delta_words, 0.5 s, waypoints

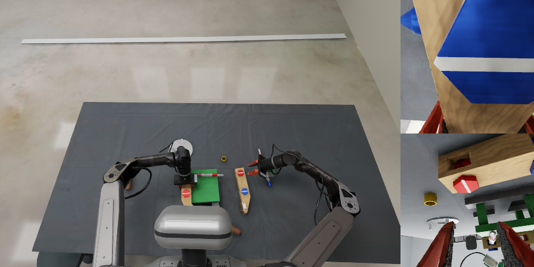R 233 1095 415, -66 75 3, -16 -11 -98, 39. L -85 1101 319, 2 97 -26, 100 0 5, 46. Camera 1212, -1 87 50, 100 2 0

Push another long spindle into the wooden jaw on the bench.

R right 81 down 24 away 10 tipaway 17 ccw 6 tipright 30 open 1 L right 1 down 2 away 1 tipaway 0 close 44
